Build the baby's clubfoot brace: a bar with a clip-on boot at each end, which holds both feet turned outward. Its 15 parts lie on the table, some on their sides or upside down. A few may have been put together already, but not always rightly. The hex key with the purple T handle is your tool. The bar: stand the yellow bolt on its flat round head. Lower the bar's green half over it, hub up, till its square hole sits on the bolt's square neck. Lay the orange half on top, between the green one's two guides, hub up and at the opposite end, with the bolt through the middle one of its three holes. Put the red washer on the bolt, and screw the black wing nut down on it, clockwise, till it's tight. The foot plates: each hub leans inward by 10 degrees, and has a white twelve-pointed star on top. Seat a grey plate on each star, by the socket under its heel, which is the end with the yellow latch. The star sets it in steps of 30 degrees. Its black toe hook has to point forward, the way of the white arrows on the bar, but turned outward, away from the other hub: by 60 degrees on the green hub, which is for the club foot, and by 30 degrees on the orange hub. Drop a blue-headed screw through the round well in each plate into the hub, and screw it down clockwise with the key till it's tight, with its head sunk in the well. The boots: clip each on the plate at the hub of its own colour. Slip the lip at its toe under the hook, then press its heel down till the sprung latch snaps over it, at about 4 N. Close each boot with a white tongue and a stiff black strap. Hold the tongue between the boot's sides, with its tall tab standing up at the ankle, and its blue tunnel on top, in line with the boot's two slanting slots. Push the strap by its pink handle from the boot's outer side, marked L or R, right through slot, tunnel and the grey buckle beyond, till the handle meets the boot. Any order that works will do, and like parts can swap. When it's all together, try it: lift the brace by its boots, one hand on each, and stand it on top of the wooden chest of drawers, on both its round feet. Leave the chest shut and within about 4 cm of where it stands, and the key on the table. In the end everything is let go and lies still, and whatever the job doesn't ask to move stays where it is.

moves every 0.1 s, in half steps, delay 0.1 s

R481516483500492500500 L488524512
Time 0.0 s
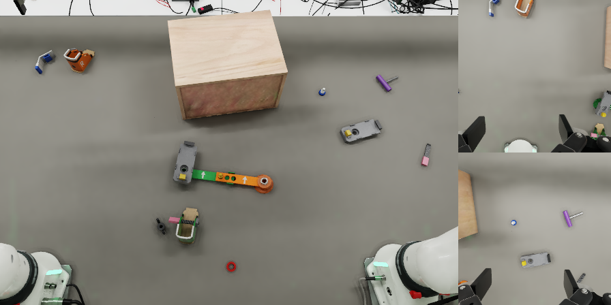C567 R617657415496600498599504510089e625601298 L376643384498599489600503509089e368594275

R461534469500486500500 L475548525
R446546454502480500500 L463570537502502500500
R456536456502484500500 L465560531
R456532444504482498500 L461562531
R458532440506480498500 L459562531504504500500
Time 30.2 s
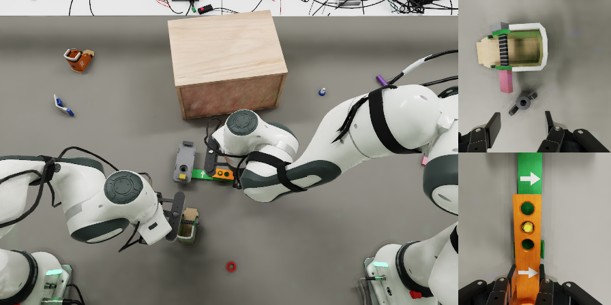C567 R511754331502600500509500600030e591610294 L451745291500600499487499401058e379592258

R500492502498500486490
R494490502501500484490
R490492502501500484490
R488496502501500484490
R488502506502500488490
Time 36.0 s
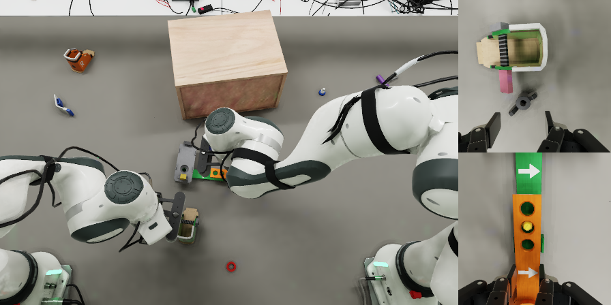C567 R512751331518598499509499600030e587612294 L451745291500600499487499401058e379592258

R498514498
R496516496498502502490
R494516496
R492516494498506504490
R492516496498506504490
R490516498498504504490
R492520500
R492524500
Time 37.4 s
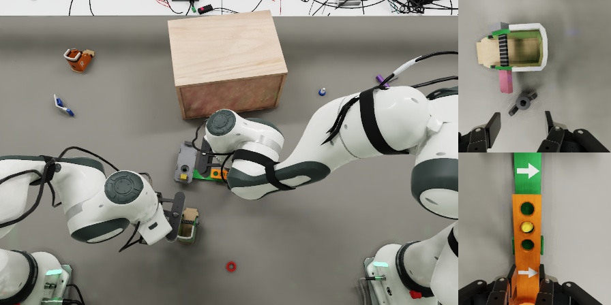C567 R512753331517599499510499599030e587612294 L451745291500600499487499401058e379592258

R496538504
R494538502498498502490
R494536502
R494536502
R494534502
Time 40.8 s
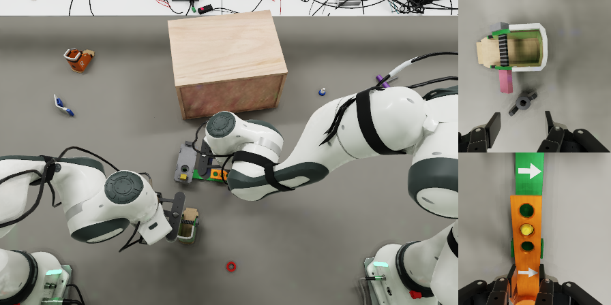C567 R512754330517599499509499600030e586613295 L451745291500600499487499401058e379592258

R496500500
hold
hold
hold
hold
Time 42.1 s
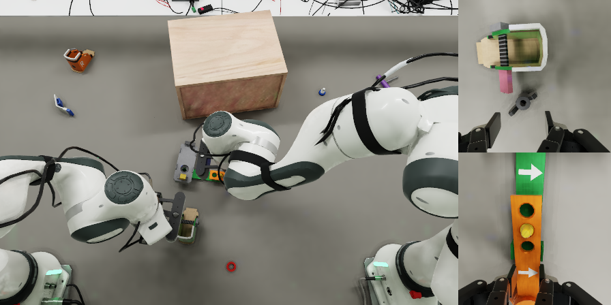C567 R511755330519598498509501600030e585614295 L451745291500600499487499401058e379592258

R500506498500504492490
R500506498500506492490
R500506498500506490490
R500508498500506490490
R500508498500506490490
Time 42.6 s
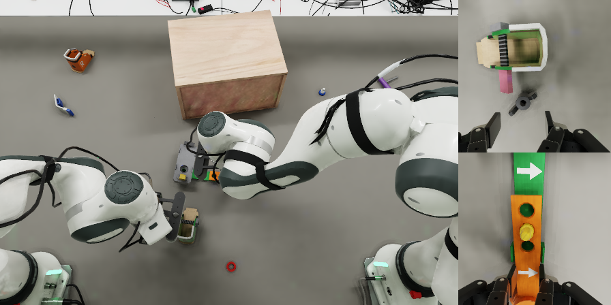C567 R511756330523597497510501600030e583616296 L451745291500600499487499401058e379592258

R500508498500506490490
R502506498502506490490
R502506498502506490490
R502506498502504492490
R504506500502504492490
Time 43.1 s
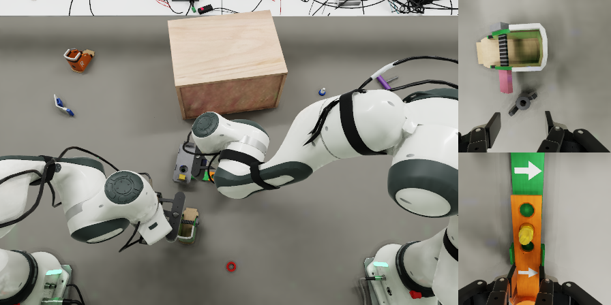C567 R510757329526597496511501599030e581618296 L451745291500600499487499401058e379592258

R504506500502504494490
R504506500502504494490
R504506500502504494490
R506506500
R506506502
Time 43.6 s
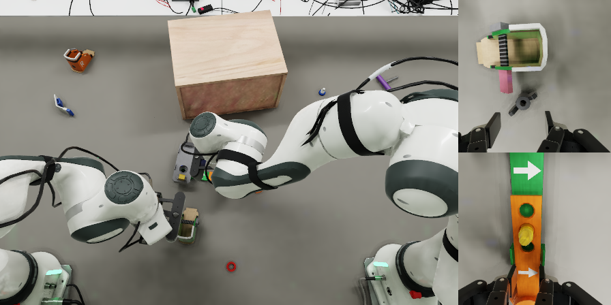C567 R510757329527596496513501599030e580618296 L451745291500600499487499401058e379592258

R506506502
R506506502
R506506502
R506506502
R506506502
R506506502
R502502502
R500500500
hold
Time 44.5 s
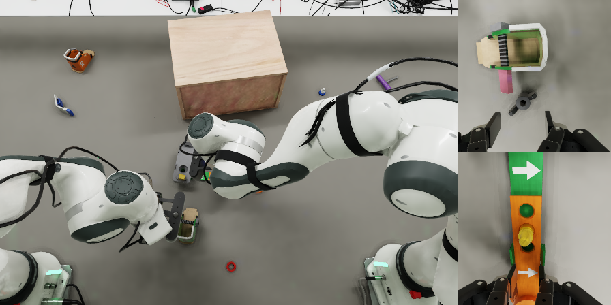C567 R510757329528596496513500599030e580619296 L451745291500600499487499401058e379592258

hold
R500500500500500500518
R500500500500500500518
R500500500500500500518
R500498500500498500511
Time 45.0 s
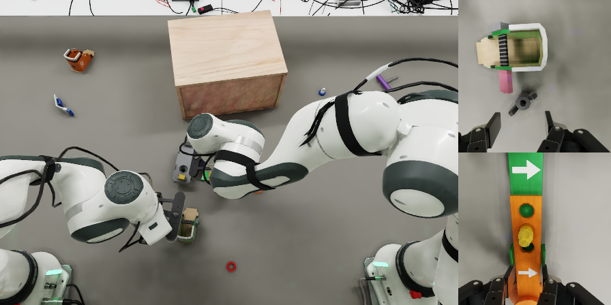C567 R511758329529596496513500599048e579619296 L451745291500600499487499401058e379592258

R496492504
R494486504
R494484502
R498488500
R504490498
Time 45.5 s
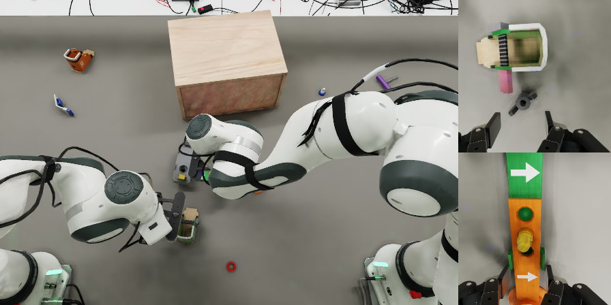C567 R510758329529596496513500599048e579620297 L451745291500600499487499401058e379592258

R506492498
R508492500
R508462498
R508434498
R506402486500500504500
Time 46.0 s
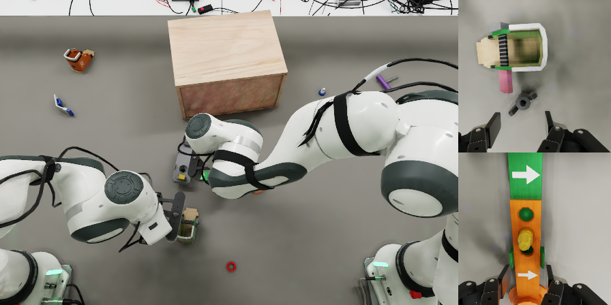C567 R510755329529596497513500599048e581618295 L451745291500600499487499401058e379592258

R505382476500502506500
R506372456500504510500
R508370438498506512500
R509390416498506514500
R509410402498508514500
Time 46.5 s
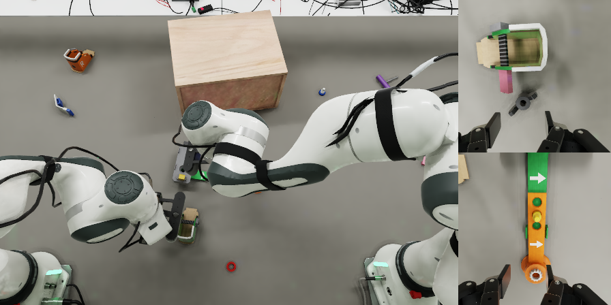C567 R508731324524597499512498599048e589608288 L451745291500600499487499401058e379592258

R510448392498508512500
R508476390498508512500
R502494394498508512500
R496504396498508512500
R494506396498510512500
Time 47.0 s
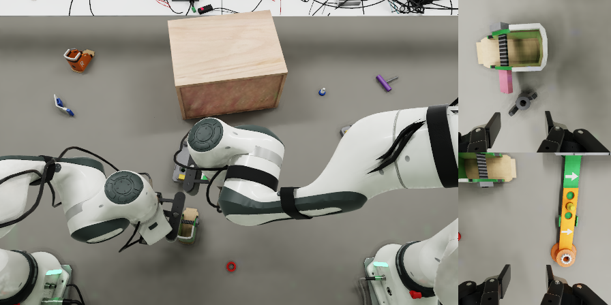C567 R508723305519598500514497599048e598601278 L451745291500600499487499401058e379592258

R492504396498510514500
R495502424498508512500
R497500424498508512500
R495500420498508512500
R491500408498510512500
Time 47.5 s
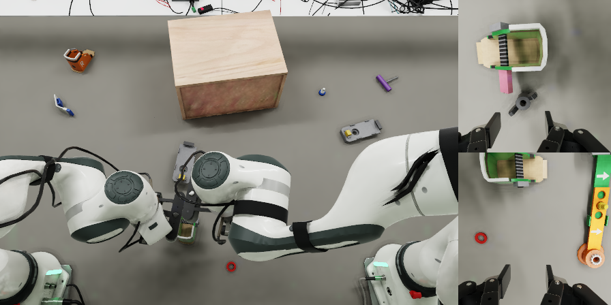C567 R507724290515599500515497599048e601599273 L451745291500600499487499401058e379592258

R492512400498510514500
R492522398498510514500
R495526412498508514500
R497544426496508512494
R494558438496508514494
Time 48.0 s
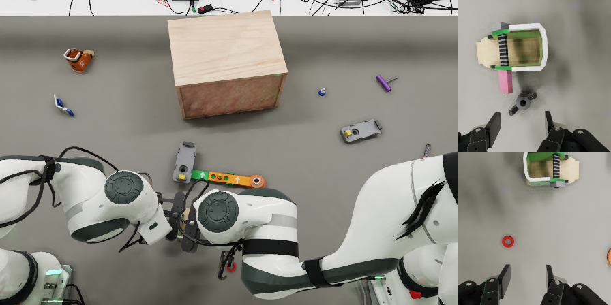C567 R506728273509600501517497598048e602598269 L451745291500600499487499401058e379592258

R494566448496510512494
R494570456498508510500
R489568466498508508500
R487562474498506508500
R485552479498506506500
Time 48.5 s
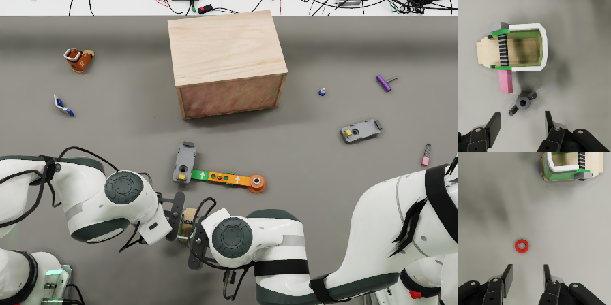C567 R507738266503600501520498598042e599599269 L451745291500600499487499401058e379592258

R485544483498506506500
R485538485498504504500
R486534488498504504500
R488532488498504504500
R488532490498506506500
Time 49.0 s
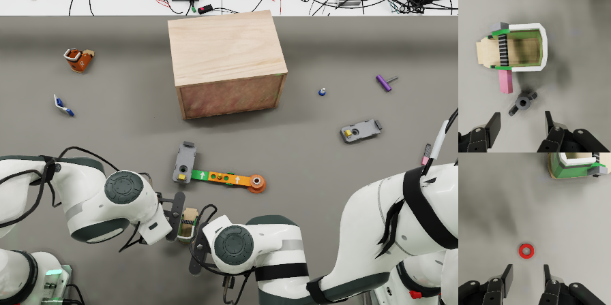C567 R506743264502600501520499598042e596601270 L451745291500600499487499401058e379592258

R488532490498506506500
R490528492498504504500
R490522496
R488518498
R488514498
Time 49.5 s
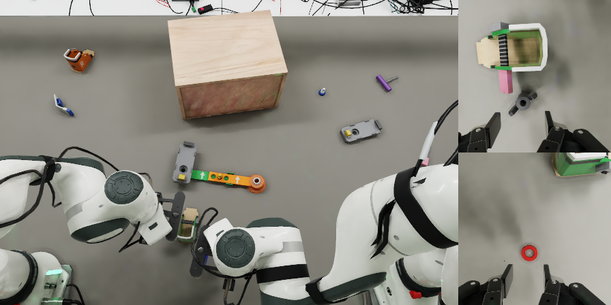C567 R506745263502600500521499598042e594601271 L451745291500600499487499401058e379592258

R488514498
R488514498
R490514498
R492510498
R494506500
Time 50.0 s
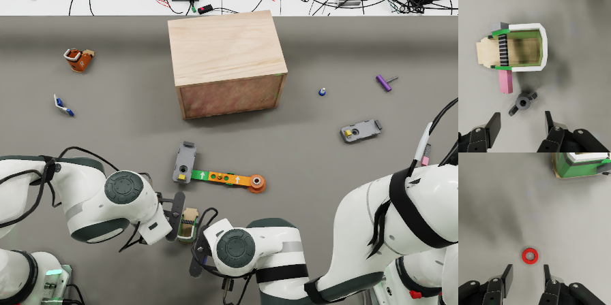C567 R506747263500600500522500598042e593602271 L451745291500600499487499401058e379592258

R494500500
R494496502
R496494500
R498496500
hold
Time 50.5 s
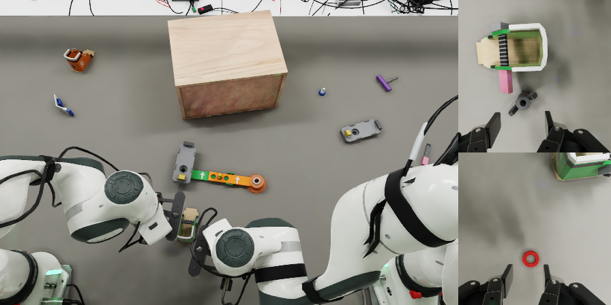C567 R505747263500600500522501597042e592602271 L451745291500600499487499401058e379592258

hold
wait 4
R504518500
R504534500
R504540500
R500544498
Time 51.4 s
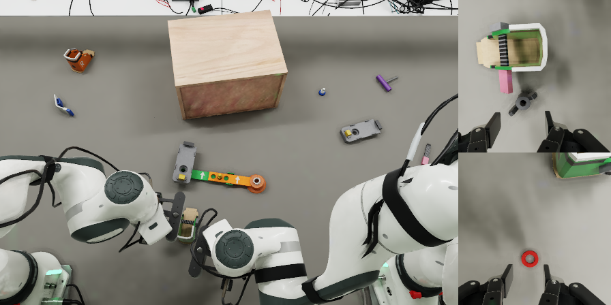C567 R506749263501600500522499598042e591603272 L451745291500600499487499401058e379592258

R496540498
R494536498
R492530498
R492524498
R490520500
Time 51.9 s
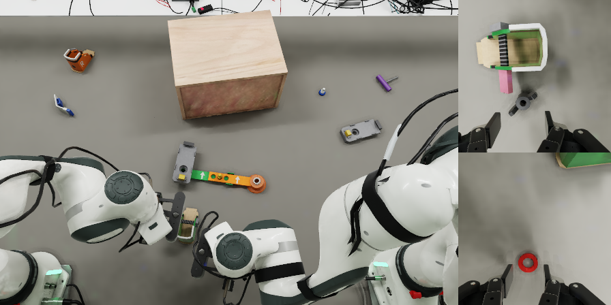C567 R506756263502600500522499598042e587606273 L451745291500600499487499401058e379592258

R490520500
R490520500
R492516498
R492512498
R492508498
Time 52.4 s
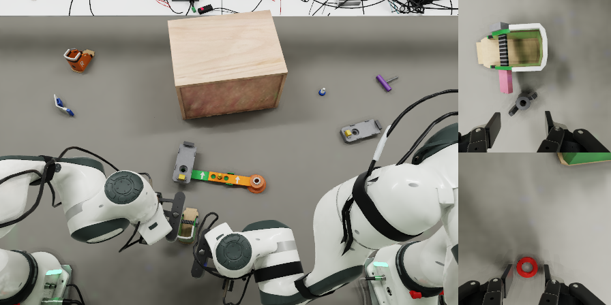C567 R506758263502600500522499598042e585607274 L451745291500600499487499401058e379592258

R492504500
R492502500
R492502500
R494504500
R498504500
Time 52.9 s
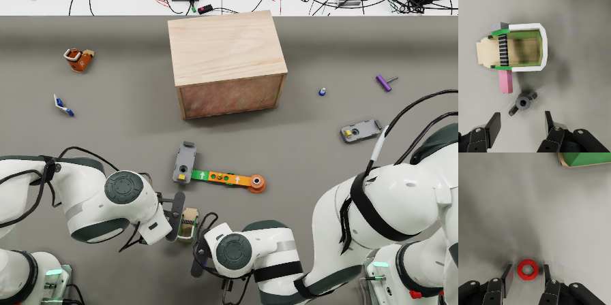C567 R505758263501600500522500598042e585607274 L451745291500600499487499401058e379592258

hold
hold
hold
hold
hold
R500498500502502500460
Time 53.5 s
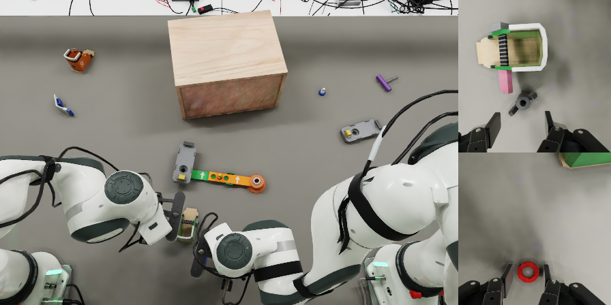C567 R505759263500600500522500598042e584608274 L451745291500600499487499401058e379592258

R500498500502502500460
R500498500500500500460
R500498500500500500472
R502498500500500500473
R502498500500500500473
